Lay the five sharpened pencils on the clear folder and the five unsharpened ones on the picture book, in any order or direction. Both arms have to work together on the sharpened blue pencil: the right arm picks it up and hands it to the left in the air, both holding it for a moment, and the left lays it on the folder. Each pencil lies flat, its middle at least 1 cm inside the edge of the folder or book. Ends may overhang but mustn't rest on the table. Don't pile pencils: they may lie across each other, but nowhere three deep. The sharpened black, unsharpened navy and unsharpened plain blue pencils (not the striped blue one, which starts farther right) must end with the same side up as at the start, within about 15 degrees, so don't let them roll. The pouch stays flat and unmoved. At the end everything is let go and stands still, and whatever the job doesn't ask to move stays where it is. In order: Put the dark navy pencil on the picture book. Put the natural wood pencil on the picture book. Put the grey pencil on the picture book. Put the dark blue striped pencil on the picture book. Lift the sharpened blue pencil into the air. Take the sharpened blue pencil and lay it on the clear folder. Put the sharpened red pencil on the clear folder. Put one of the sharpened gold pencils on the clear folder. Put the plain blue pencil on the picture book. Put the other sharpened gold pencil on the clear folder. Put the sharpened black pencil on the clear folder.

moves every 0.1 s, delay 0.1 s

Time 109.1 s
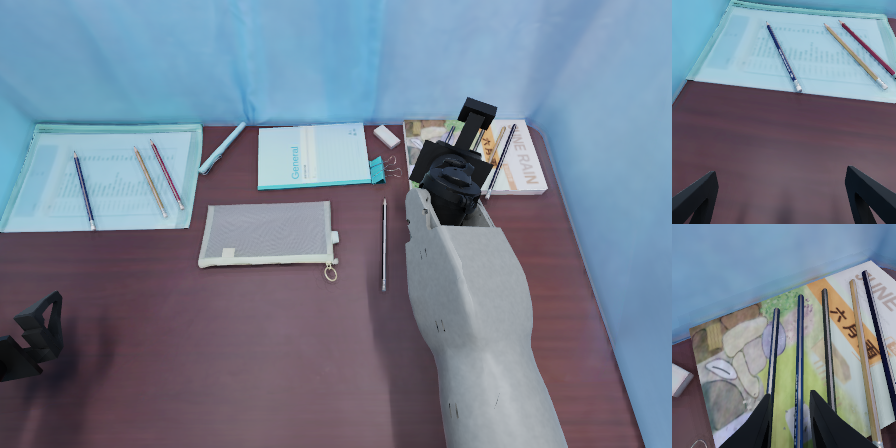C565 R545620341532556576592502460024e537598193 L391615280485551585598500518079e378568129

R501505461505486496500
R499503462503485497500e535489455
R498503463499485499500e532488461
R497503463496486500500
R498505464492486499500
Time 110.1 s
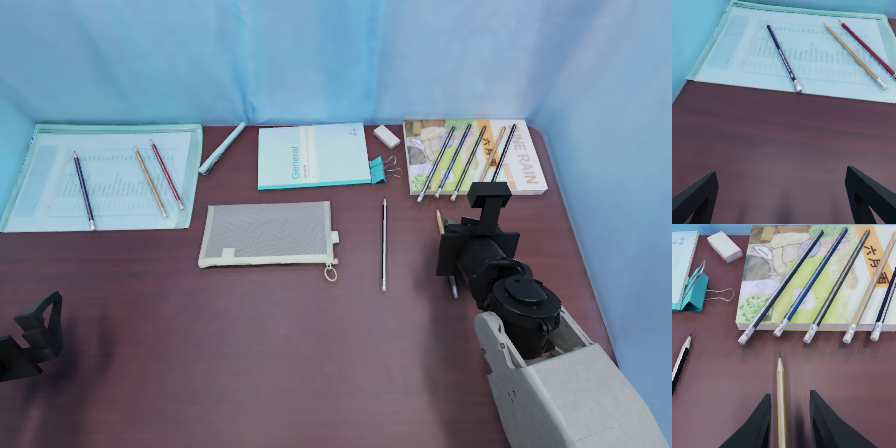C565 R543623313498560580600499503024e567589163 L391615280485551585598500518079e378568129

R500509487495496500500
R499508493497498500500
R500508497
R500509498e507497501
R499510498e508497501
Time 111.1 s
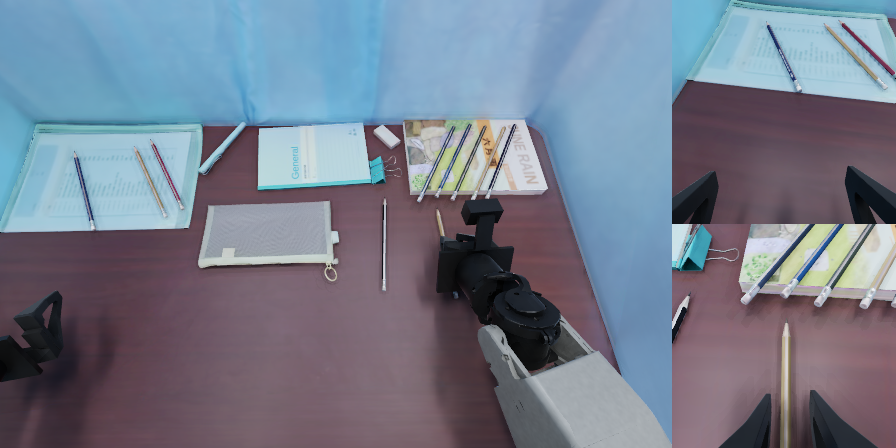C565 R542630309495564577600499507024e573587163 L391615280485551585598500518079e378568129

hold
R498503500
R496505500
R497509499
R499511499
R500509499
R499507499
R498503500500500501476
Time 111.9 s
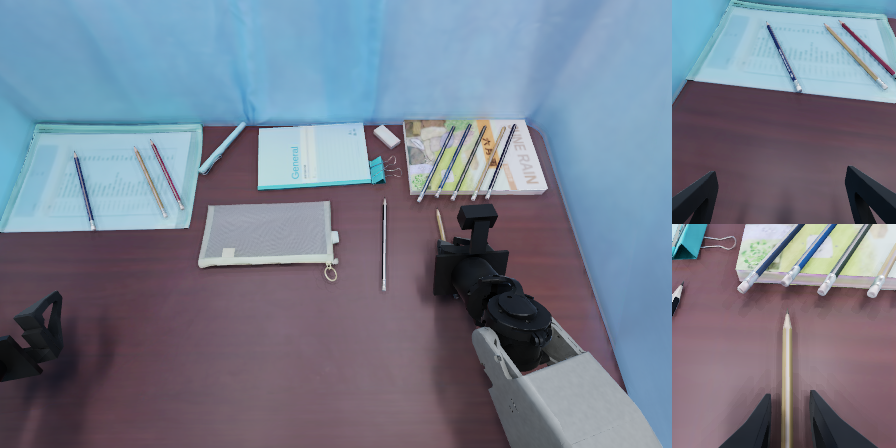C565 R542633309495564577600499507024e573587163 L391615280485551585598500518079e378568129

R499502500500500501476
R499502500500500500489
R499502499499500500495
R499502499499500500495
R499502499500500500495
R499498499
R499494499
R499486500
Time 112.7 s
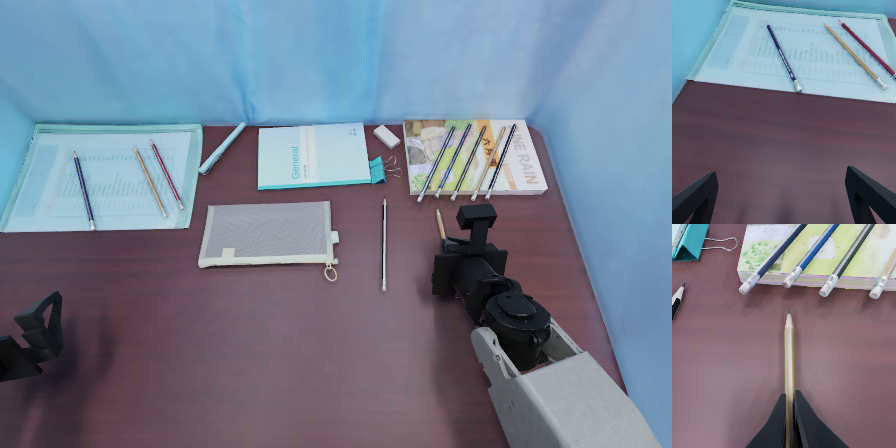C565 R542634309495564577600499507006e573587163 L391615280485551585598500518079e378568129

R500479500
R500485500
R502494500
hold
hold
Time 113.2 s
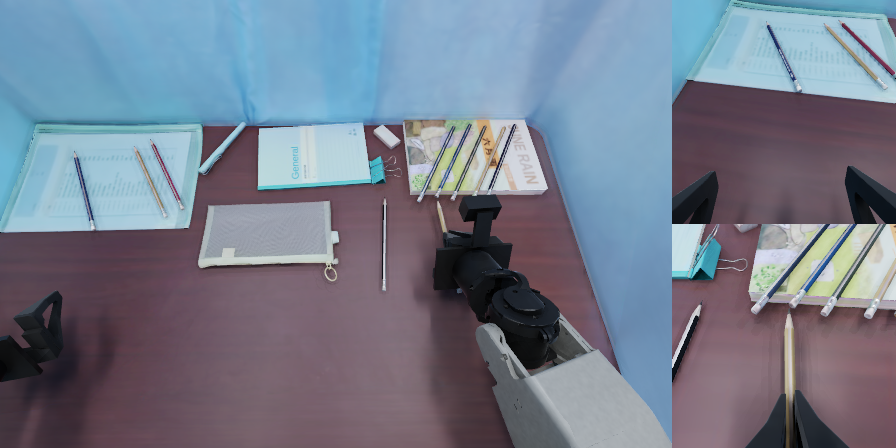C565 R541628309494563577600499508006e573587163 L391615280485551585598500518079e378568129

hold
hold
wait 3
R498489500
R496479501
R484473505501498500495
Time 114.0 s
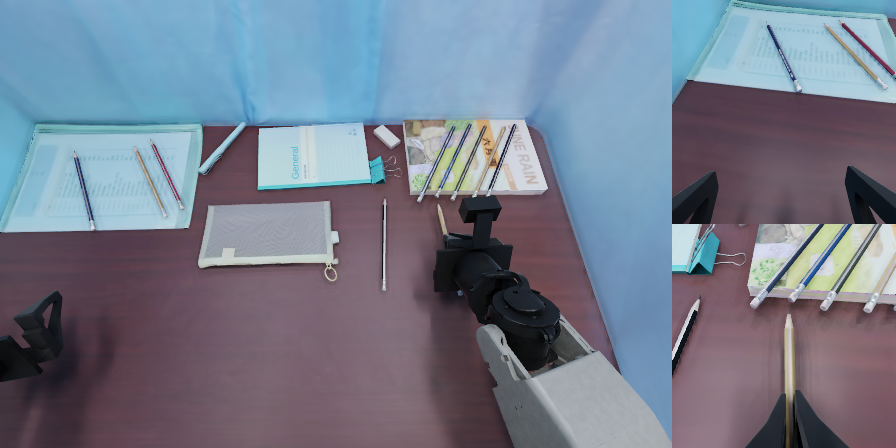C565 R541627309495564576600499508006e572587163 L391615280485551585598500518079e378568129

R475474508501497501495
R467481510501497501495
R462486511501497501495e494507520
R461493511501497501495e495507521
R464494512501496500495
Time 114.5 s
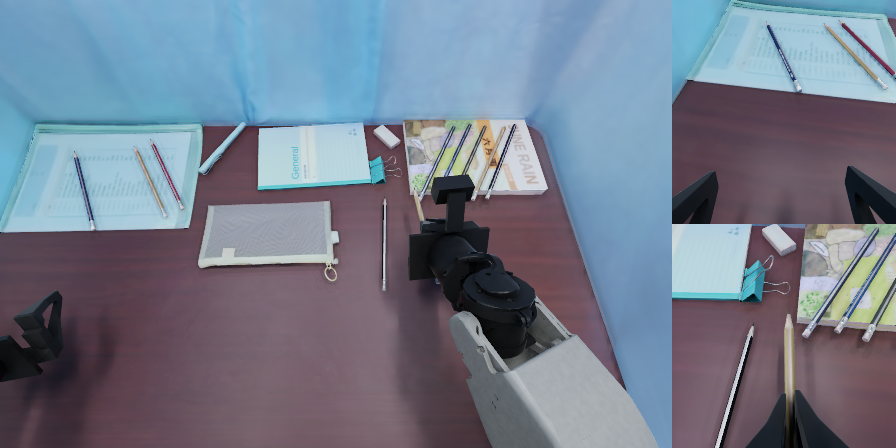C565 R527619311491565576599500512006e569590168 L391615280485551585598500518079e378568129

R467495513501497499495
R466497512501497500495
R461498511501496501495
R462498511500497501495e490506522
R465497512500497500495e491506524
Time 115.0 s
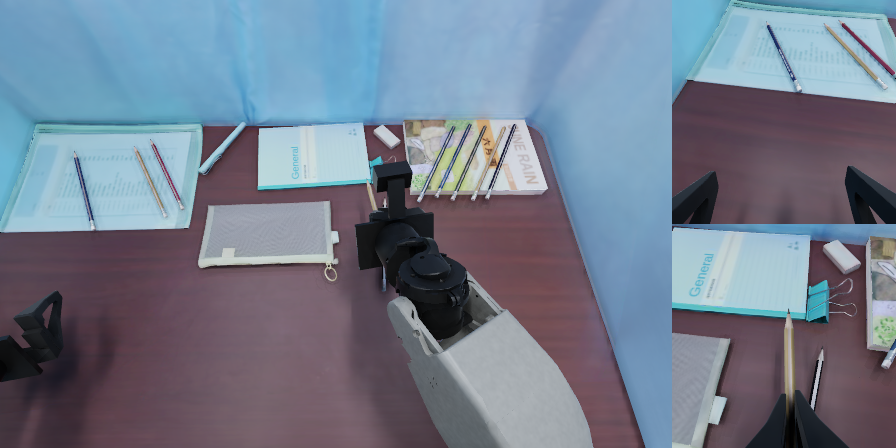C565 R509618315487564575598500518006e564593176 L391615280485551585598500518079e378568129

R465496513501497500495
R465497513502497500495
R463498512501497500495
R461497511500497501495e487504524
R463496512501497501495e488503526
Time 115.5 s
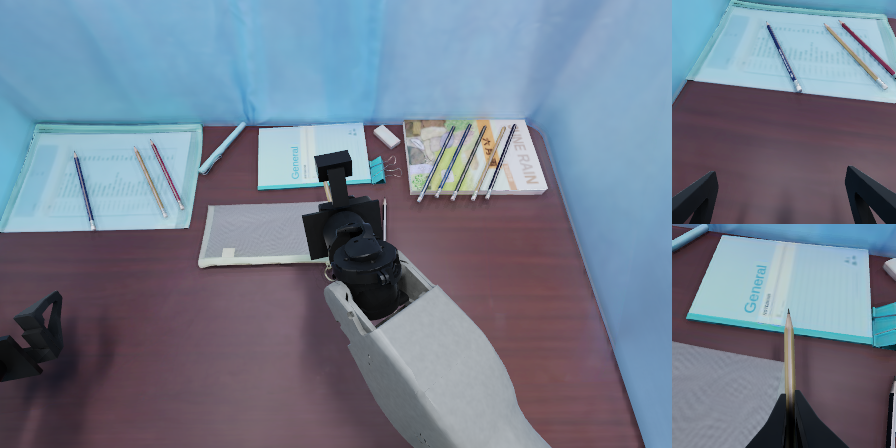C565 R492619319483565574597500523006e557596186 L391615280485551585598500518079e378568129

R464495513501496500495
R466496513501497500495
R463496512501497500495
R460496511501497501495
R461497511501497500495e485500526
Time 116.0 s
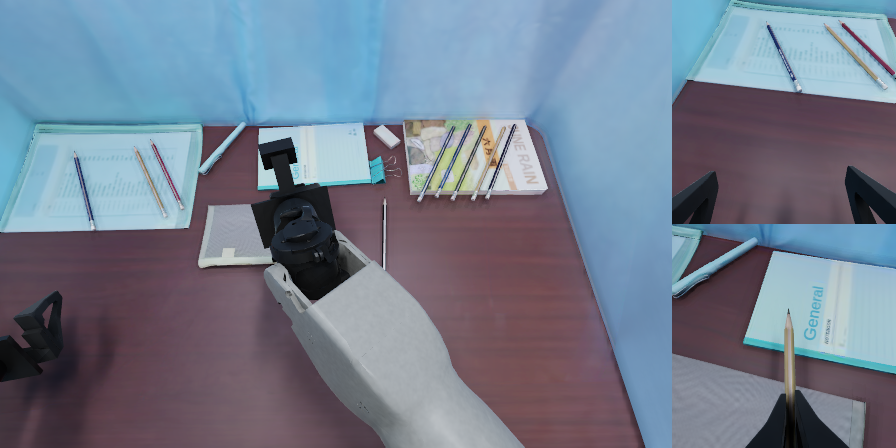C565 R474619323478564573596500529006e549597196 L391615280485551585598500518079e378568129

R463497512501497500495e487499527
R463495513501496501495
R466495515501498501495
R462495513501497500495
R459496510501496500495e481497525
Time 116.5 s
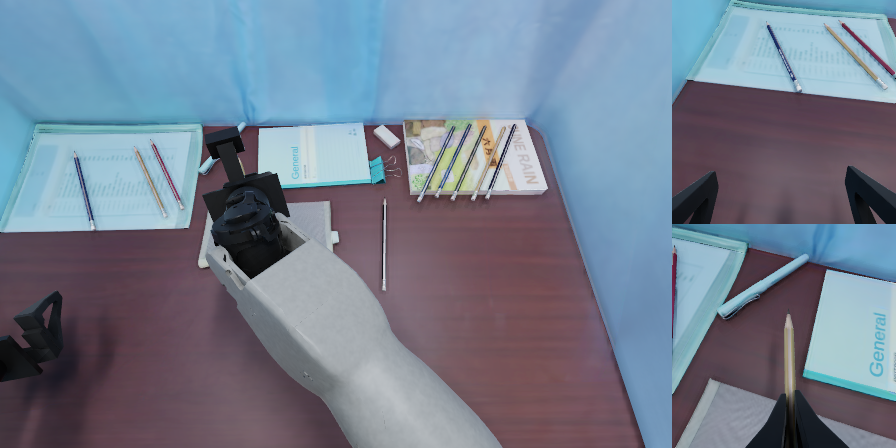C565 R457619328475565572594500534006e540597206 L391615280485551585598500518079e378568129

R460496510501496501495e482496525
R464495513501497501495
R465496513501498500495
R461495512501497501495
R458495509501496501495e479492525
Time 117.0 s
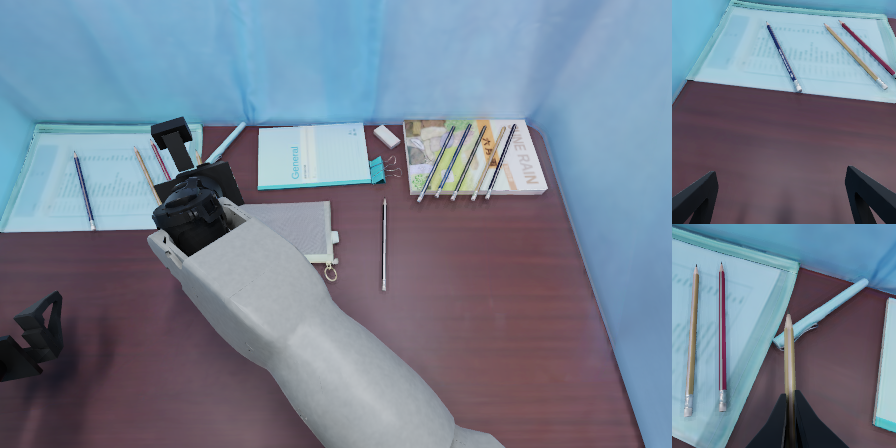C565 R439619332471565570592499539006e530596216 L391615280485551585598500518079e378568129

R460495510501496501495e481491526
R463494513501497500495
R463495514501497500495
R460495512501497501495
R458496509501496501495
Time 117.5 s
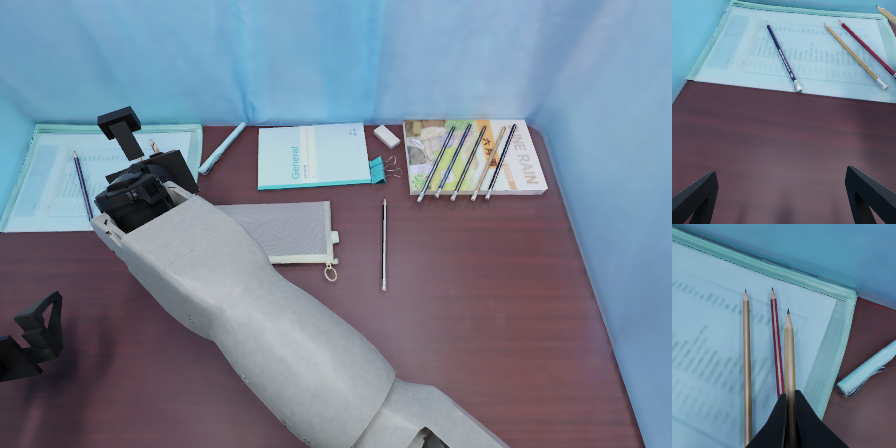C565 R421619336467565569590499544006e520592226 L391615280485551585598500518079e378568129

R460501509501496500495e480486526
R463504509501496500495e483485527
R479500510
R488504511
R487511506500499501495
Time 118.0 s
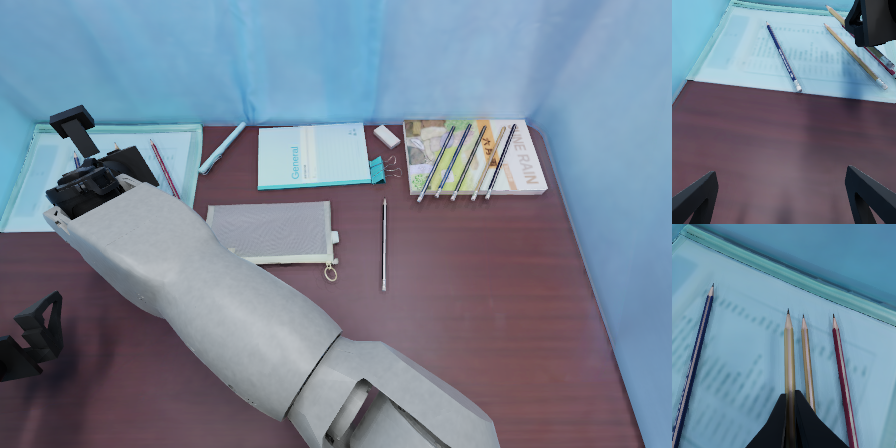C565 R405621339463564567587499549006e510587235 L391615280485551585598500518079e378568129

R488516504500498500495e496492513
R489509502e499493514
R494505504
R500504507
R500507504
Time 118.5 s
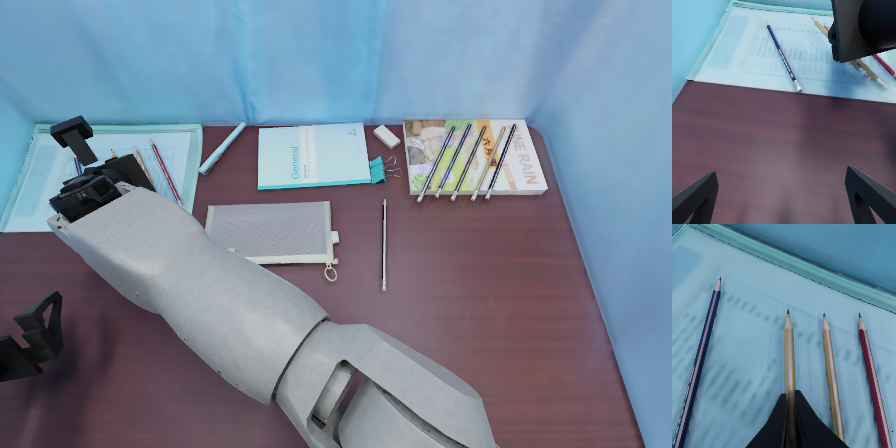C565 R401628339462564566587500550006e509584239 L391615280485551585598500518079e378568129

R498506501
R497505500e502497507
R497505501e502496508
R499503503
R502503505
